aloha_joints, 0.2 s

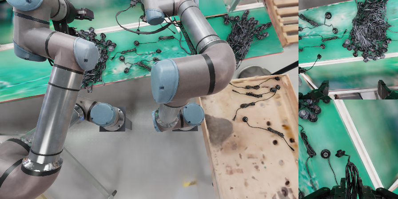R joints 100 -81 101 -126 -90 116, 571 5 225, 26 4 -97, 93 -27 24, 23. L joints 71 -127 111 -104 -81 -16, 373 287 443, 53 -1 -85, -1 100 -2, 88. Camera -108 0 986, 23 -1 -97, -1 -100 0
[1.246, -2.224, 1.938, -1.807, -1.417, -0.284, 1.00, 1.739, -1.407, 1.761, -2.192, -1.566, 2.021, 0.27]

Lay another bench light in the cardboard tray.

[1.246, -2.224, 1.938, -1.807, -1.417, -0.284, 1.00, 1.699, -1.456, 1.819, -2.197, -1.556, 1.983, 0.00]
